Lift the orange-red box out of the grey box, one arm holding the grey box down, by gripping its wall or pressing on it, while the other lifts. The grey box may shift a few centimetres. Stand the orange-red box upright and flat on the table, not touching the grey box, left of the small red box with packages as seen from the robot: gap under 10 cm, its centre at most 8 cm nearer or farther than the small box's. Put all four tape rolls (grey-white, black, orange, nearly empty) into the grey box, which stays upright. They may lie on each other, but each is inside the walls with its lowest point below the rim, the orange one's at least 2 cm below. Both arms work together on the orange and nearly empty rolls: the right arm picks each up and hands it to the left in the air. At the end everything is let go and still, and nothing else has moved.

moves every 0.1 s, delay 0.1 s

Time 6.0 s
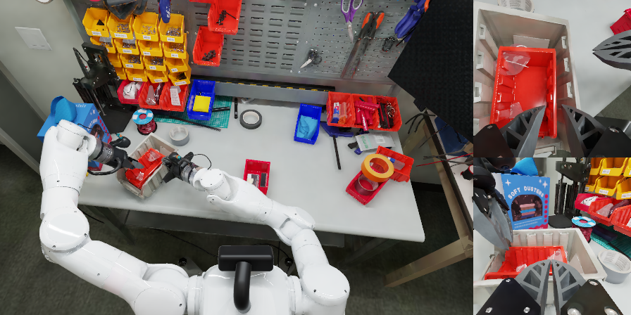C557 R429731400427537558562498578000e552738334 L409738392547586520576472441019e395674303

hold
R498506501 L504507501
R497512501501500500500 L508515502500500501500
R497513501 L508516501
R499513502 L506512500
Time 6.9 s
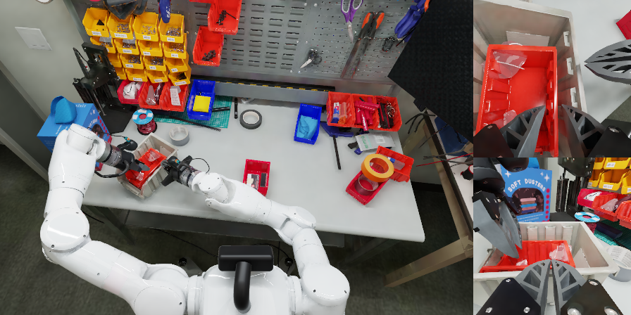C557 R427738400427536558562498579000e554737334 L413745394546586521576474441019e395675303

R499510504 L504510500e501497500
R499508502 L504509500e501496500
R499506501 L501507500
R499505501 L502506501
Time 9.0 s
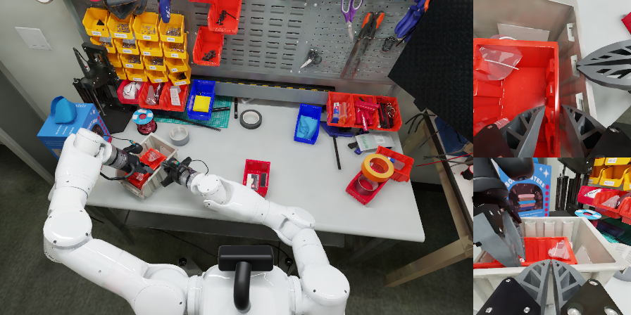C557 R425742401427535559562498578000e553738334 L416751395546586521576473441015e395676304

R501505500 L500500499500500500489
R501505500 L500500499500500500489
R501505500 L500500500500500500489
R501505500 L500493500501499502490
R501505500 L500486500503499504490
R501505500 L501479501505499506490
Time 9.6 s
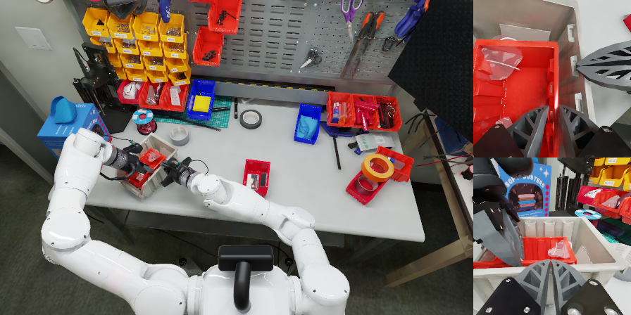C557 R425742401427535559562498578000e553738334 L415749395544587522578475442011e394675303

R501505500 L502476501505498506490
R501505500 L504471502507497508491
R501505500 L504468502509496511491
R501505500 L507462502507498508491
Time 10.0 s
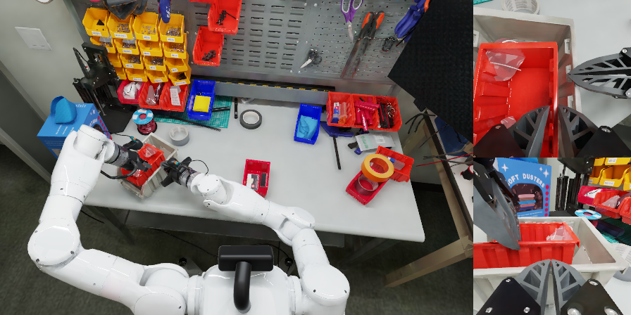C557 R425742401427535559562498578000e553738334 L415741395532590530583489445010e393673296

R501505500 L506459502505500505491e504483491
R501505500 L502470502504500504491e506482494
R507496496 L501476501502500502491
R513488493 L499477500501499502491
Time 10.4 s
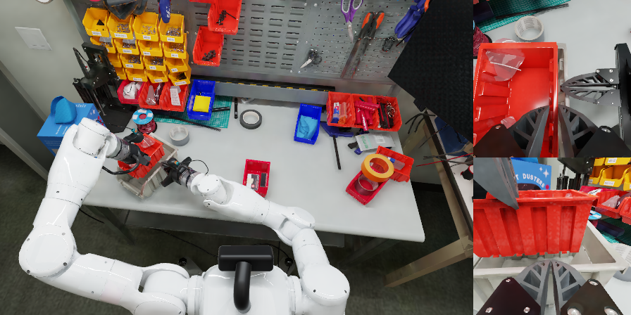C557 R426742401427535559562498578000e554738334 L417728396526590536584498445010e393668291

R521482500500501500500 L499484501
R525477510500503501500 L500493501
R526481520500505501500 Le506488499
R524484525500505501500 Le508485498
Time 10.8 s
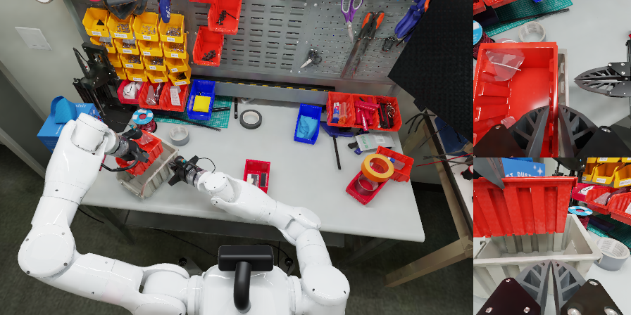C557 R434739402429539560564498577000e558737334 L417723396525590537584499446010e394666291

R524489528500505500500e514487507 L496499500
R525490529500505500500e514485508 L497499500
R525490529500505500500 L510500500
R524491528500505501500 L520500500e508486499
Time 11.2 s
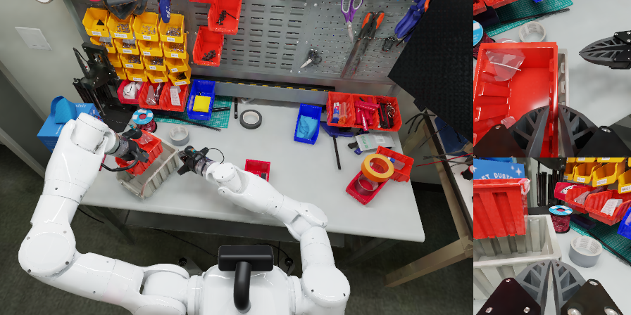C557 R444738412434540563569499573000e563734336 L417723396524590537584500446010e396662290

R525490529500505501500 L528500498e510483500
R525491529499505500500 L525500497
R525491529499506500500 L527500497
R525491528500506500500e510485506 L529500499499500500491e511486503
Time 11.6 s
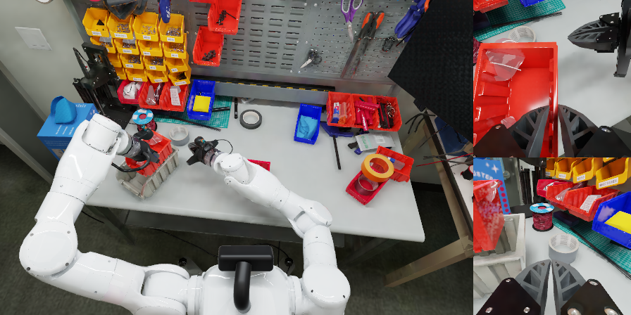C557 R453737423439543566573500568000e566731337 L428723395524590537584500446010e398659290

R526492527500505500500e511484506 L529501498e514482504
R527493528500506500500 L526501498
R525495526499506500500 L526501498499499502491
R526495525499506500500 L528501498
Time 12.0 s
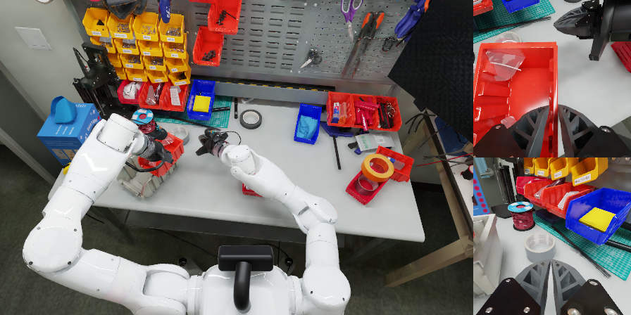C557 R464738433444545570578500562000e569727338 L440723395524590536585499447010e402655292

R528495525499506500500 L528501498e519479503
R528496525499506500500 L528502498e523476502
R528497524499507500500e507488503 L523501499
R529498523499507500500e507488503 L524501499
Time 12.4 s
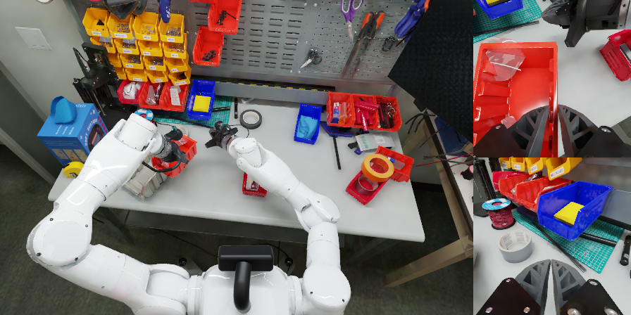C557 R474739442451548573583501555000e570724339 L452723394523590536584499446010e408648294

R529499523500507499500 L526501499e527478503
R528500522499507500500 L526502499499499501491e532475503
R528501520499507500500 L523502499499498502491
R530501520499508500500 L525502500
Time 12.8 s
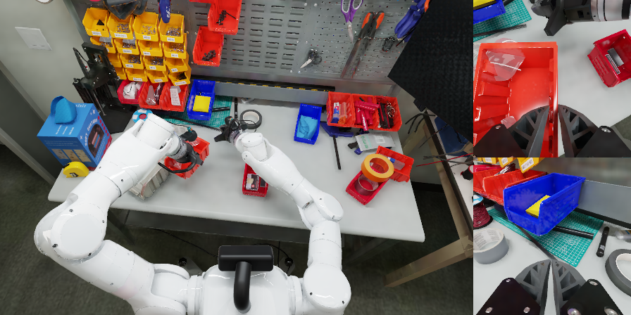C557 R486742451459551575588501547000e572722340 L464723393524591535584499446010e417641296

R530503519499508500500 L528506500e533482504
R530503519499508499500e503491502 L529509500500498502491e537482505
R531503519498508499500e503490503 L518510500500498503491
R531503519499508499500 L512510501
